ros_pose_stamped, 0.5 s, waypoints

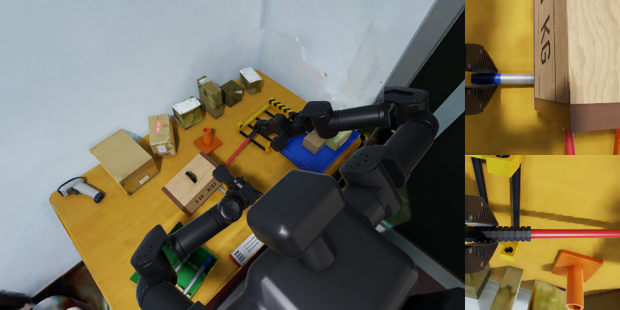R 499 -419 98, 70 7 -71, 67 27 69, 22. L 359 -121 22, 31 -5 -95, 6 -100 7, 16. Camera 21 188 1002, 41 -38 -83, -68 -73 0
right_pose: {position: {x: 0.4987, y: -0.4191, z: 0.0979}, orientation: {x: 0.549, y: 0.743, z: 0.257, w: 0.283}}
right_gripper: {position: 0.0223}
left_pose: {position: {x: 0.3593, y: -0.1209, z: 0.0220}, orientation: {x: 0.986, y: 0.033, z: 0.158, w: 0.030}}
left_gripper: {position: 0.0160}

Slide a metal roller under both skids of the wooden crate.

right_pose: {position: {x: 0.4905, y: -0.4244, z: 0.0865}, orientation: {x: 0.555, y: 0.745, z: 0.244, w: 0.278}}
right_gripper: {position: 0.0000}
left_pose: {position: {x: 0.3751, y: -0.1092, z: 0.0205}, orientation: {x: 0.986, y: 0.030, z: 0.161, w: 0.008}}
left_gripper: {position: 0.0000}
